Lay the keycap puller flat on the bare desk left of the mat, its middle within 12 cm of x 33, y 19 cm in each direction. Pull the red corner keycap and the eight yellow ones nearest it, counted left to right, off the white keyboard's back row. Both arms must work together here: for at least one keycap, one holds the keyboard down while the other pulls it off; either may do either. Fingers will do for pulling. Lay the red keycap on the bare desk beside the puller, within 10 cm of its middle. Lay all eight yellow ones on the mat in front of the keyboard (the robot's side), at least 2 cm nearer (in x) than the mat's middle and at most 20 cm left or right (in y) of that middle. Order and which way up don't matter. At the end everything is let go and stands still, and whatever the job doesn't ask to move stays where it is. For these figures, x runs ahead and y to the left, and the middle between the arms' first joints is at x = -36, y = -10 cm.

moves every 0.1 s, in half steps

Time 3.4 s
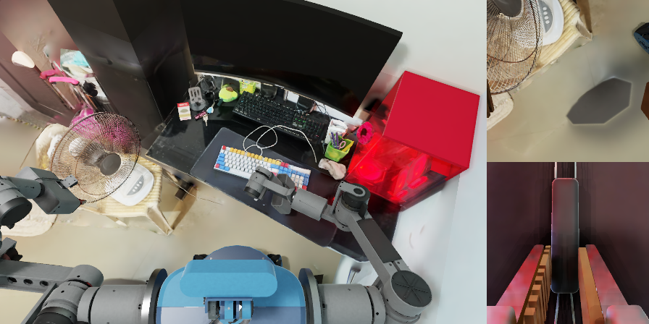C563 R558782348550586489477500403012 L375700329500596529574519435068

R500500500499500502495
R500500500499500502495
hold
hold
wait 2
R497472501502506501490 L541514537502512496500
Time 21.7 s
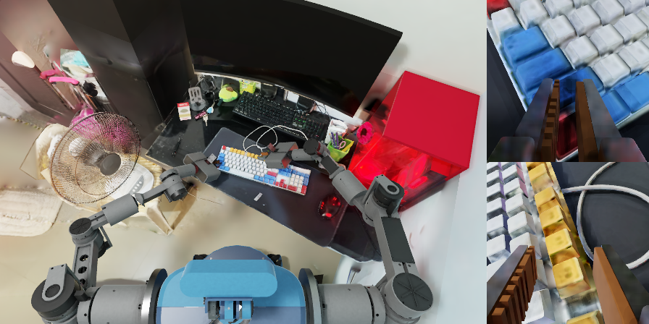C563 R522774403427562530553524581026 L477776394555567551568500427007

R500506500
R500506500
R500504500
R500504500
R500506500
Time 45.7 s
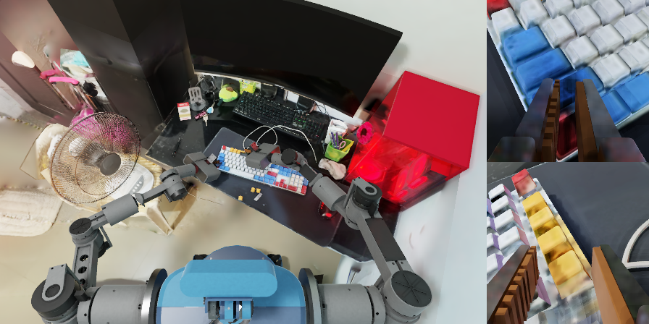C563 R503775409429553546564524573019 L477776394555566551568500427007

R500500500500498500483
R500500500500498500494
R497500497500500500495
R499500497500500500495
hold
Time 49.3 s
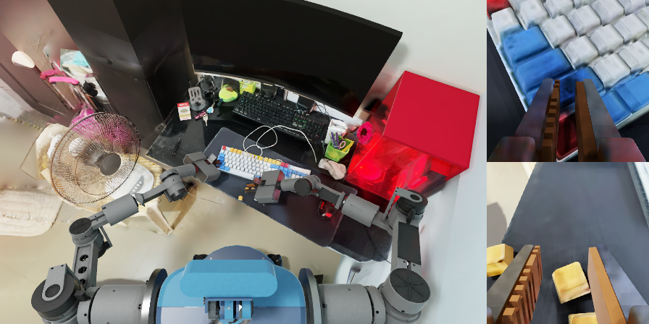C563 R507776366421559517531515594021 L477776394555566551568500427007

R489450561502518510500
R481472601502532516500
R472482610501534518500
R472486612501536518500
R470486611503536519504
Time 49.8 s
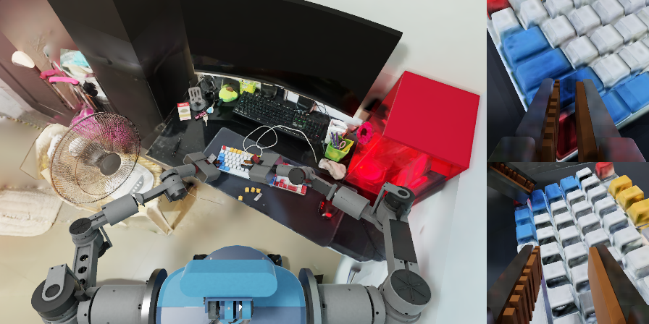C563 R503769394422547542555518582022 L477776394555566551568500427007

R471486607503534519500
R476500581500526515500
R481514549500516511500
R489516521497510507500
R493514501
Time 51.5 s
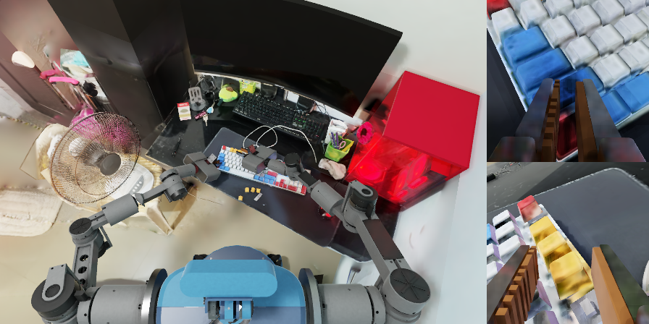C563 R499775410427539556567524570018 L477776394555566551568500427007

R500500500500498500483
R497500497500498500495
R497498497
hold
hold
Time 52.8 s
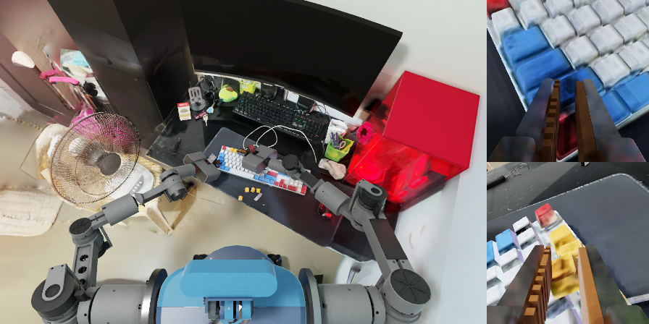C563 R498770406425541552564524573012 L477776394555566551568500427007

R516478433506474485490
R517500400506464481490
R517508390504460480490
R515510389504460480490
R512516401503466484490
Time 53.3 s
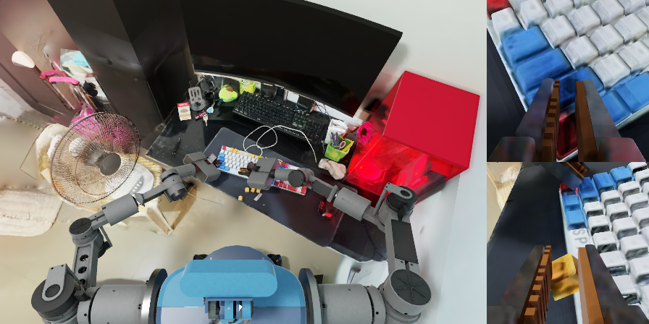C563 R500770379419552528539513591012 L477776394555566551568500427007

R512524411502472486490
R509538434501486492490
R506550455501496498490
R504540476
R501526492
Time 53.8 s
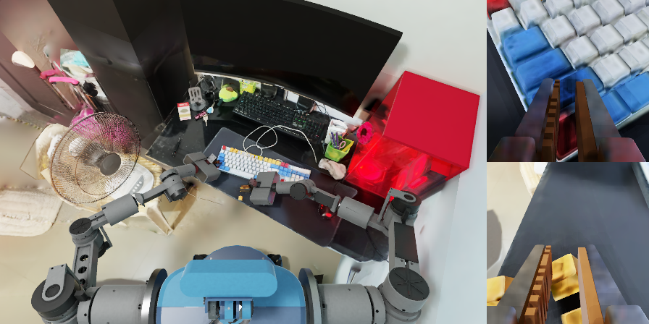C563 R502779366419556520530510595012 L477776394555566551568500427007

R501512498498500499514
R501504498498500499509
hold
hold
hold
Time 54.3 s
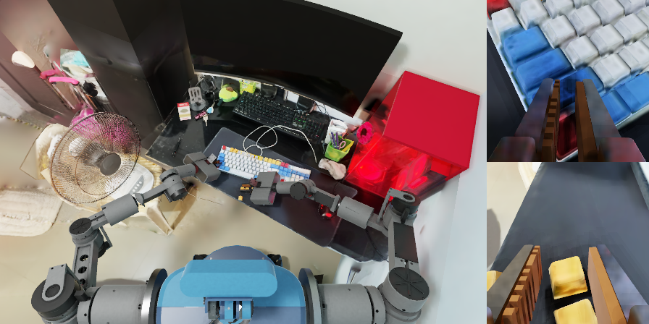C563 R502780366420556520531510595021 L477776394555566551568500427007

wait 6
R500468500
R500436500
R508438517502514516500
R517450536501530533500
R523462538498538536500
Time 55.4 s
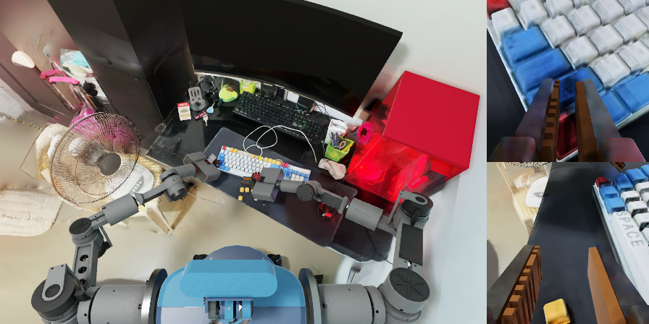C563 R504766370415543532542516590021 L477776394555566551568500427007

R523464538497540532500
R523468538498538525500
R521472537496538520500
R522476535494540515505
R521480537489542511505
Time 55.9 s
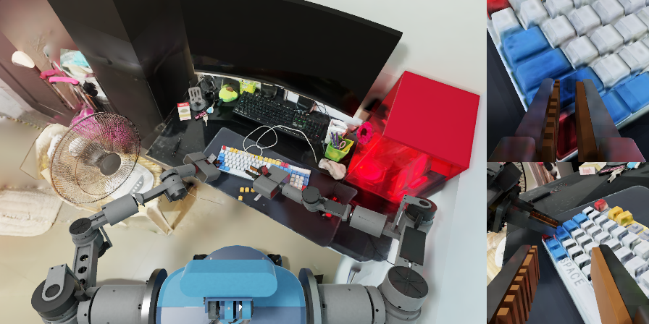C563 R510759381426528561567528569024 L477776394555566551568500427007

R521488537488538503500
R520492535488536497500
R518498534488534493500
R518502534486532487500
R520508535483532480500
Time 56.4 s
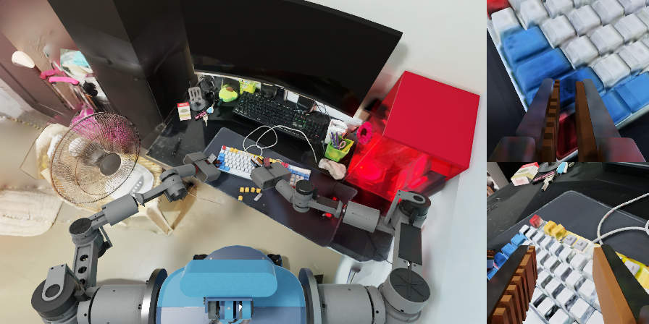C563 R516758391452540578587528540025 L477776394555566551568500427007

R518512534482530477500
R516518533477530473505
R516520533475530467505
R515520530468538467500
R515524530465546465500
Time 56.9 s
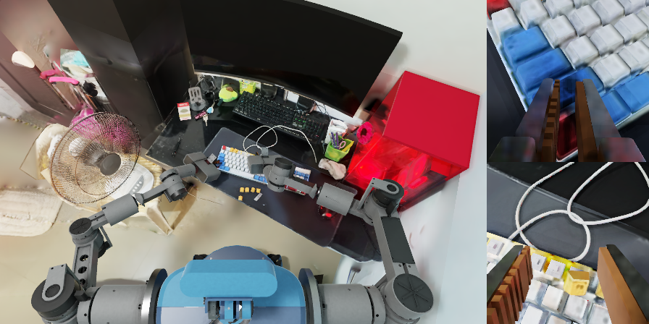C563 R523764401495568574600505503030 L477776394555566551568500427007

R499526513480526481500
R487530494494504498500
R499528497
R500520500
R500510500
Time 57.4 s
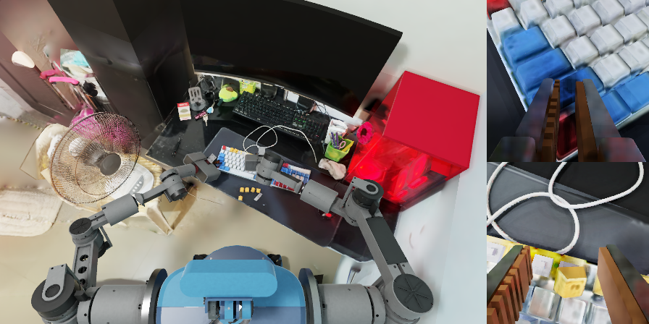C563 R523770402503572570600500496030 L477776394555566551568500427007

hold
hold
hold
R504504502500510496496
R508508501499520491500
R499510497500512496500
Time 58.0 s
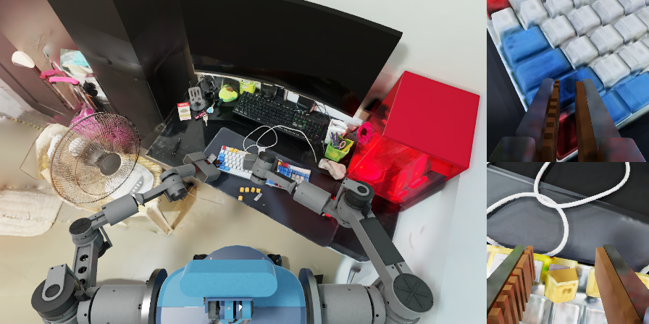C563 R523771402510572569599497488027 L477776394555566551568500427007

R495510496
R500506500
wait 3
L500502500
R500502500 L500502500
R497502501 L500500500
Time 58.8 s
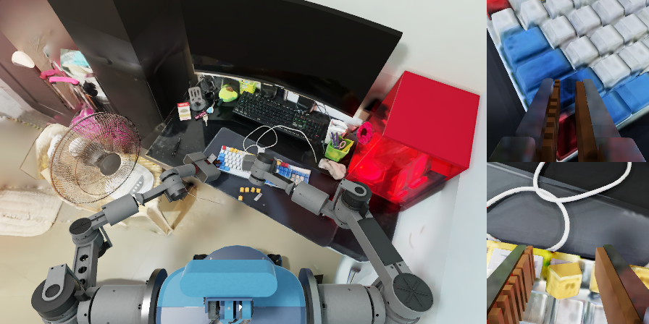C563 R523772402511572569599497487027 L477776394555566551568500427007

R496502500
R496504500
R499504502
R500504500 L498500499
R500504500
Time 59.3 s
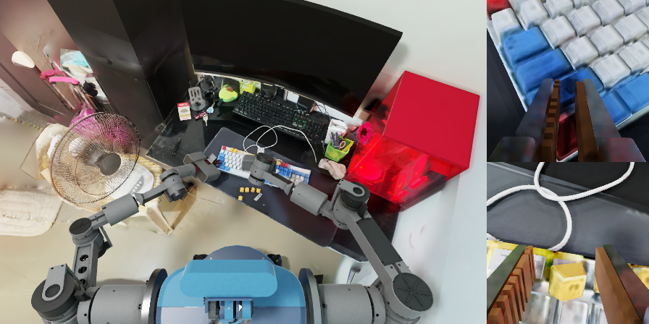C563 R523773402511572569599497487027 L477776394555566551568500427007

R500504500
R500504500
R500506500
R498504499
R500504500
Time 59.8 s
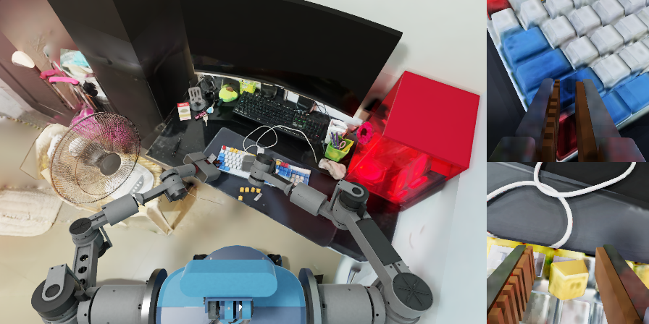C563 R523774402511572569599497487027 L477776394555566551568500427007

R500504500
R500500500
R500500500
hold
R501500498
R501496498
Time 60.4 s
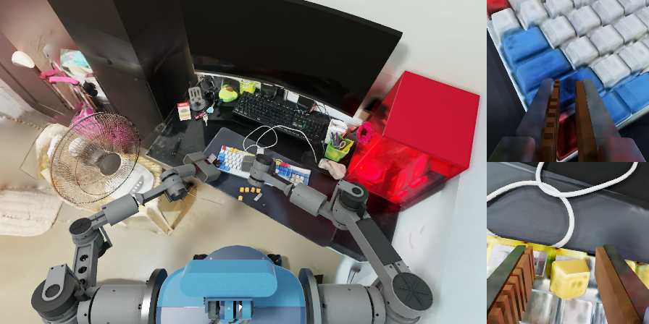C563 R523774402511571569599497488027 L477776394555566551568500427007

hold
hold
hold
R498500499500500500495
R498500499500500500495
R497502501
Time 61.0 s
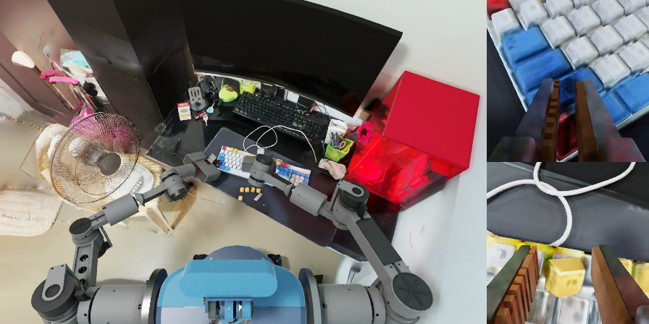C563 R523774402511571569599497488024 L477776394555566551568500427007

R498502504
R499504502
R499504502
R500500500
R500500500
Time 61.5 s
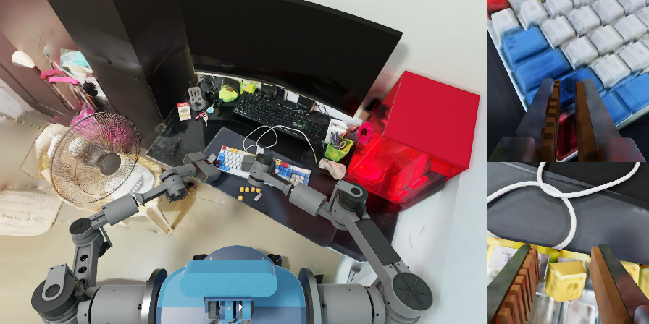C563 R522774402511571569599497488023 L477776394555566551568500427007

hold
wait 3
R497500501
R496502500
hold
R497502501
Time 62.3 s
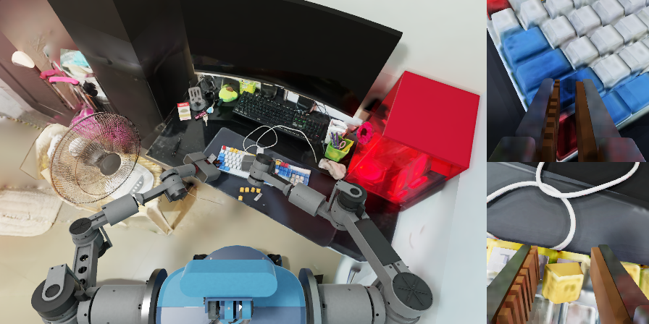C563 R522775403511571569599497487023 L477776394555566551568500427007

R499504502
hold
R499502502
R499504502
R500504500
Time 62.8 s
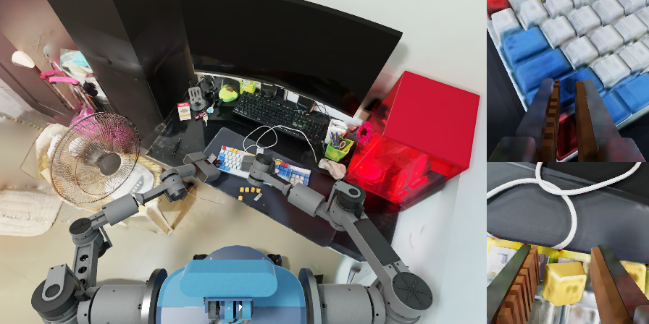C563 R522776403511572569599497487023 L477776394555566551568500427007

R500502500500500500495
R499500502500500500495
R497500501500500500490
R498500499500500500495
R500500500500500500491
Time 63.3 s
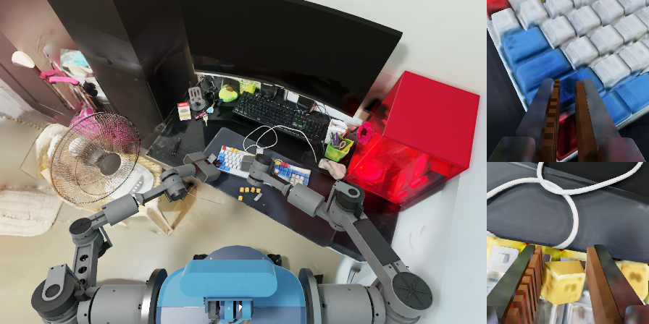C563 R522776403511572569599497487019 L477776394555566551568500427007

R500500500500500500495
R500500500500500500495
R500500500500500500495
R500500500500500500505
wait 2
R500500500500500500490
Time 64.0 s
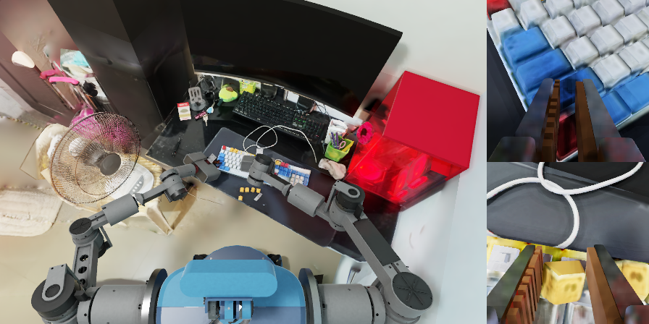C563 R522776403511572569599497487019 L477776394555566551568500427007

hold
hold
hold
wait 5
R500490500
R500480500
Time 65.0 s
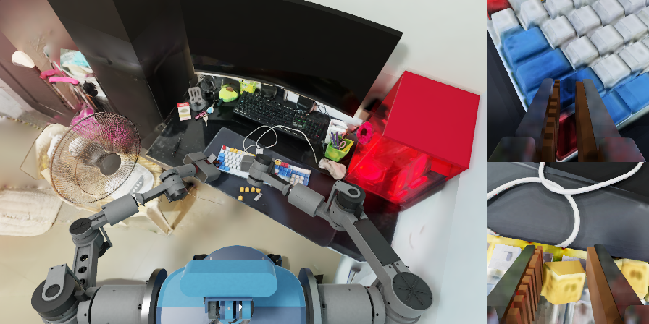C563 R522775402511572569599497488019 L477776394555566551568500427007

R501462492
R504448485497500501490
R518468447490498502490
R529496408483496504490
R536508396479496504490
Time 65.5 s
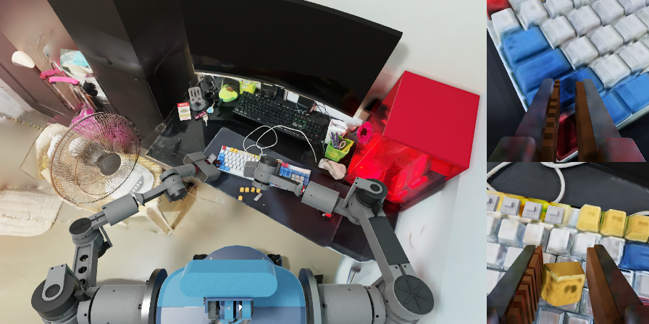C563 R525768388507578562600498491019 L477776394555566551568500427007

R533508397481498505490
R529516408486498503490
R526526420488498502490
R519540441491500501490
R515550459
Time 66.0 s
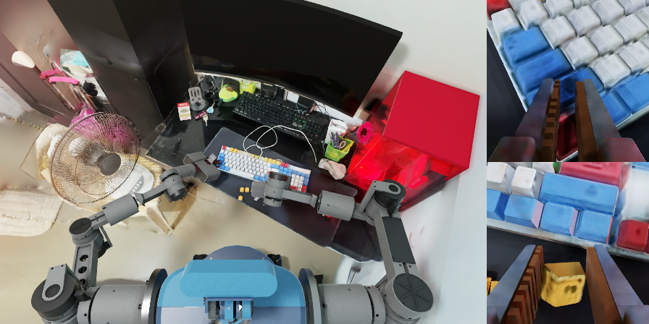C563 R530775367505584553600500492019 L477776394555566551568500427007

R508540477
R503526493
R501512498500500500514
R500504500500500500511
hold
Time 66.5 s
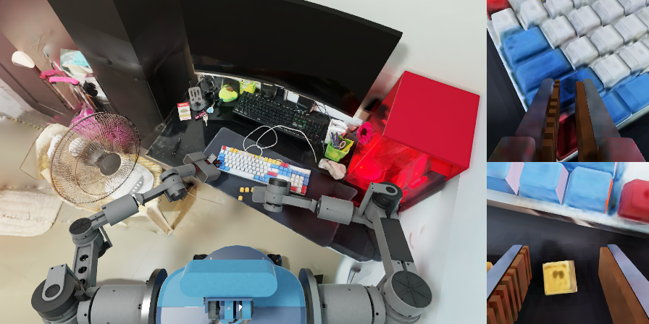C563 R531780365505585553600499492030 L477776394555566551568500427007

hold
hold
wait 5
R500474500 L501474503
R500448500 L501446503500496500500
R511438500 L503450528503480499500
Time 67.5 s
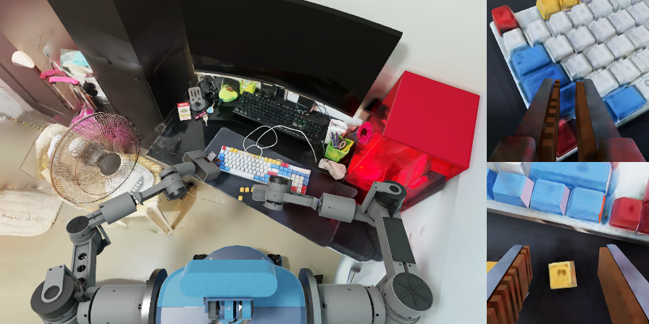C563 R531773365505585553600500492030 L477770395553567553571499430007

R522438499 L507470551504466500500
R533438499500500500506 L511484555504464502511
R539440499500500500506 L514490554504462502511
R542440498502500501506 L515494556504462500510
R542442498 L516494555504462500507
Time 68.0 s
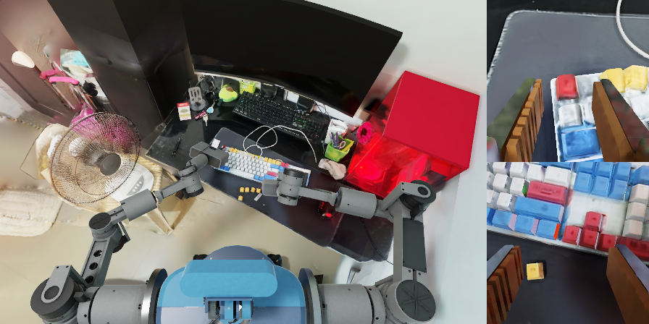C563 R540757364504585553600500492039 L479766411530565570592500461023

R524466499 L512506538502472501505
R508490501 L512518523502484501500
L504520511500492500500
L506518501
L502510501
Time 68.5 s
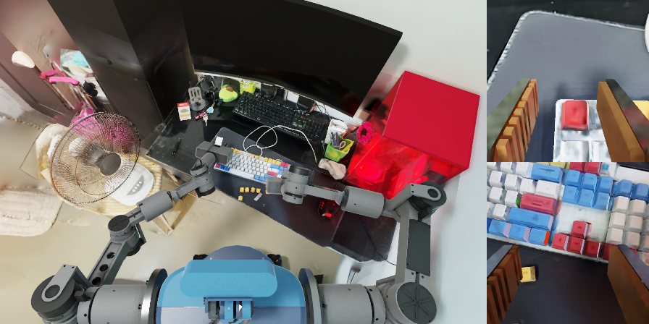C563 R542754364504584554600500492039 L480770415522564573596500471027

hold
hold
hold
L502504501
L506512502
L506516501
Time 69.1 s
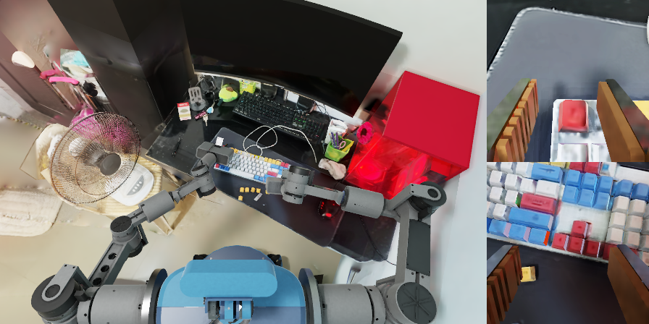C563 R542754364504584554600500492039 L481772416522564573596500471027

L508514501
L504518502
L503522499
L500514500501500498481
L502502501501500498481
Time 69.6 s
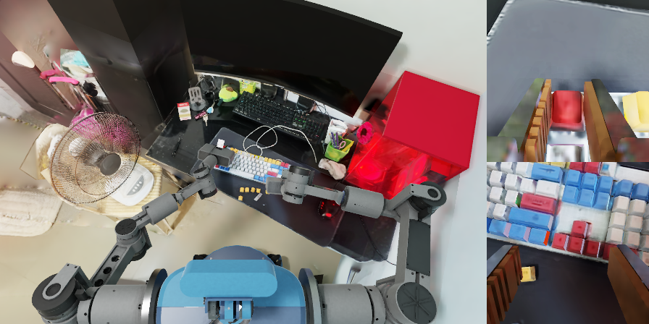C563 R542754364504584554600500492039 L482776416522564573596500471014

L500500500500500500494
L500500500500500500494
L500500500500500500494
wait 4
L500490500
L500478500
L485464500
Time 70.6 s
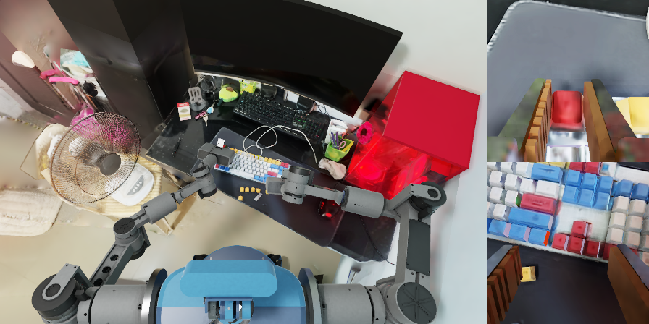C563 R542754364504584554600500492039 L481773415522564573596500471014

L467456501
L424476504
L394498504
L383508504
L381510503
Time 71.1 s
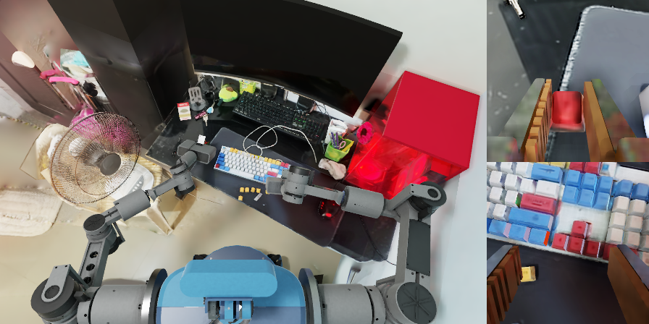C563 R542754364504584554600500492039 L459769416522564574596500471014

L396520503
L411530503
L438544502
L456554501
L478540499
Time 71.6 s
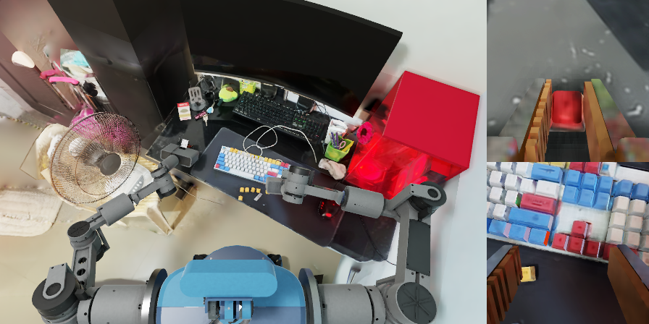C563 R542754364504584554600500492039 L442779416522564573596500471014

L491526501
L500512500500500500514
L503504499500500500514
L500500500500500500505
hold
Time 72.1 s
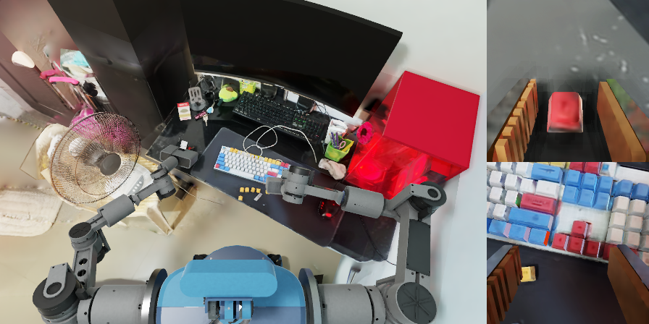C563 R542754364504584554600500492039 L441781417522564574596500471027

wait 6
L500466500
L501432498
L533430499
L565442495
L602466491503502499508
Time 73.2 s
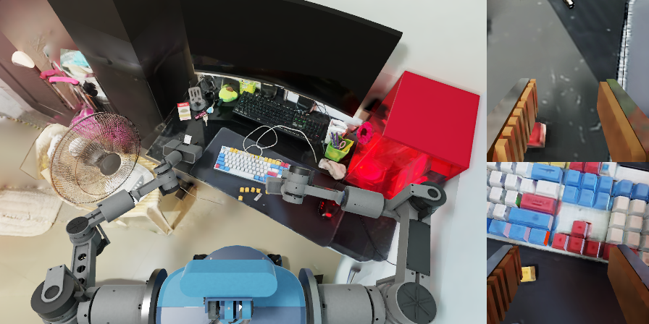C563 R542754364504584554600500492039 L451768416522564574596500471030

L617488491505500498508
L625494488504500500506
L626494486504502500505
L627494487503502499506
L627494487503502499505
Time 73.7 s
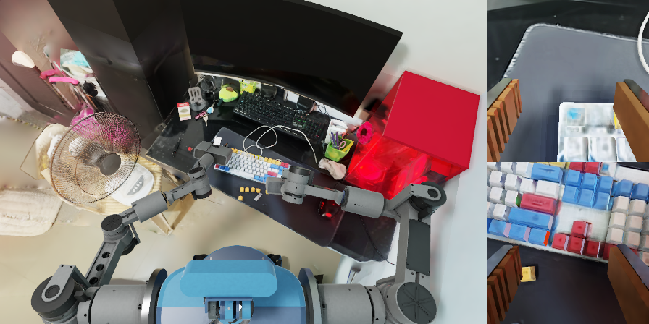C563 R542754364504584554600500492039 L482766414522561576596500472043

L586508491
L556522491
L520524498
L511518496
L501510498
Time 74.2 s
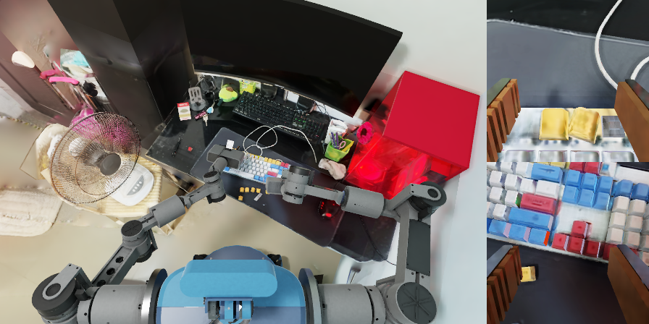C563 R542754364504584554600500492039 L492770412523560576596500471044

hold
hold
hold
L502510501
L503520499
L503524497
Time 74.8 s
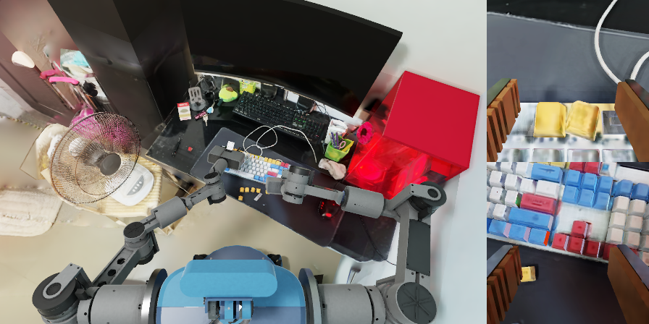C563 R542754364504584554600500492039 L493773412523560576596500471044

L501524498
L501514498500500500483
L503502499500500500483
L502498501500500500493
L500500500500500500495
